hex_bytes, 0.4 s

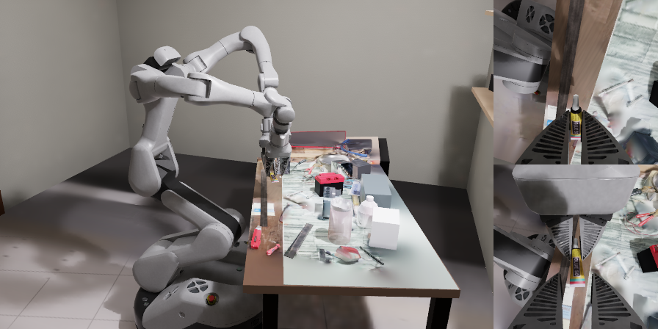R 118 676 1756, -6 91 42, 99 0 13, 54. L 110 704 1812, 5 95 -30, 99 0 15, 19. Camera 815, 0 34 94, 100 0 0

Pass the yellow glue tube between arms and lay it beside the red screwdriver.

8098128BB80D8007E489D800800800800800800FFF
